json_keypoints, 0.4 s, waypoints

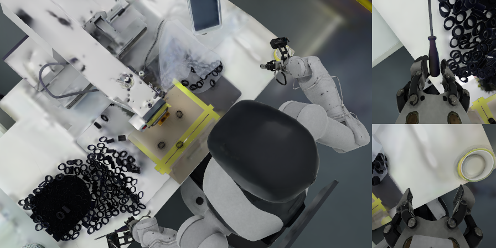R 195 -536 81, 48 -13 -87, -53 -83 -18, 105. L 196 481 66, 32 40 -86, 84 -54 6, 28. Camera 178 111 1313, 11 -12 -99, -75 -66 0
{"right": {"points": [136.8, -520.5, 184.6, 228.0, -483.8, 91.5, 161.1, -587.6, 69.6]}, "left": {"points": [157.7, 433.0, 169.4, 216.0, 468.1, 67.6, 175.7, 494.1, 64.8]}}

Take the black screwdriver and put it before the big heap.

{"right": {"points": [135.6, -573.6, 177.2, 227.5, -546.1, 78.6, 148.4, -654.3, 66.6]}, "left": {"points": [160.8, 473.2, 143.7, 199.1, 527.4, 43.3, 181.2, 536.5, 43.3]}}
